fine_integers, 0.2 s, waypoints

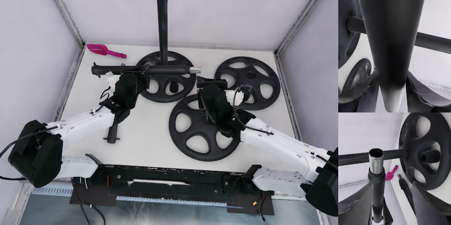R 324 -90 231, 94 0 -35, -34 -20 -92, 57. L 392 129 220, 97 -3 -23, 24 7 97, 37. Camera -107 9 825, 46 2 -89, 6 -100 0
32392,-9024,23057,-16353,13398,-11444,5717,39171,12898,22038,13375,13956,10152,3691

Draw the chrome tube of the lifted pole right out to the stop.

32741,-8580,24076,-15129,13960,-11674,5730,39166,12902,22017,13384,13962,10154,0
